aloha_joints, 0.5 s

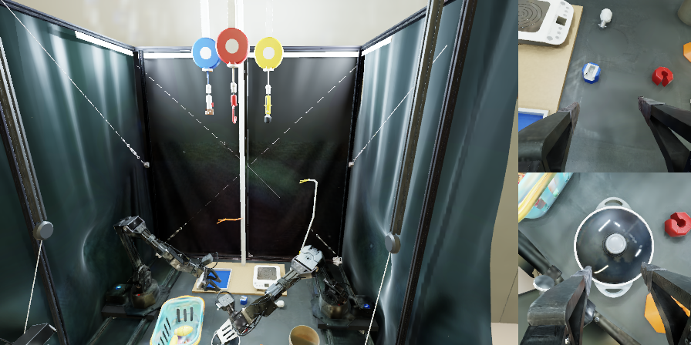R joints 39 31 -16 -35 75 95, -238 -5 125, 40 40 -82, 71 -70 1, 50. L joints -1 -15 60 -22 -15 11, 24 94 132, 9 -84 -53, -98 -17 10, 60. Camera -999 -168 1026, 96 6 -28, 6 -100 1
[-0.014, -0.259, 1.040, -0.388, -0.263, 0.192, 1.00, 0.685, 0.540, -0.283, -0.619, 1.303, 1.656, 0.83]

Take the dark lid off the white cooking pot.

[-0.014, -0.259, 1.040, -0.388, -0.263, 0.192, 1.00, 0.655, 0.547, -0.219, -0.628, 1.217, 1.694, 0.83]
